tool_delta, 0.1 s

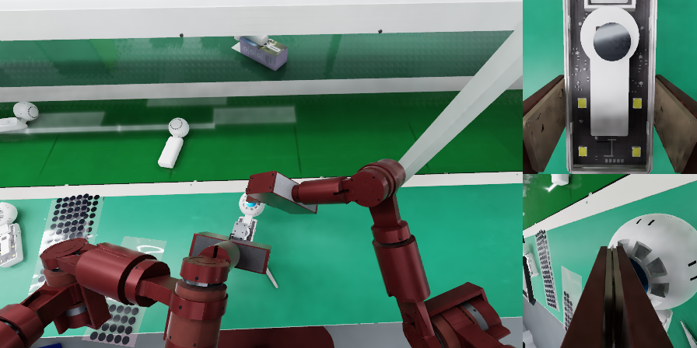R -22 546 248, -67 70 26, 71 70 -3, 0. L -47 586 143, 8 94 33, 98 0 -21, 44. Base. Head 0 60. Camera 675, 0 87 50, 100 0 0

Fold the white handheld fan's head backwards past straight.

R503508508500500500500 L500500500500500500456 B500500500
